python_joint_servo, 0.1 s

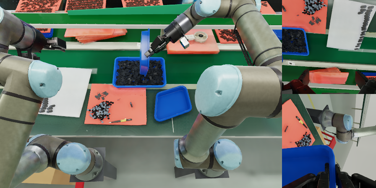R joints 86 -81 89 -51 -42 -71, 415 -5 343, -44 78 -44, -45 24 86, 13. L joints 73 -128 111 -102 -82 -16, 367 371 436, 49 0 -87, -2 100 -2, 87. Camera -109 39 943, 47 -1 -88, -3 -100 0
right.servo_j([1.495, -1.410, 1.553, -0.892, -0.738, -1.241])
right.gripper.move(0.013)
left.servo_j([1.270, -2.229, 1.941, -1.789, -1.434, -0.279])
left.gripper.move(0.087)

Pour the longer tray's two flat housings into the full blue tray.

right.servo_j([1.431, -1.454, 1.651, -0.875, -0.673, -1.363])
right.gripper.move(0.000)
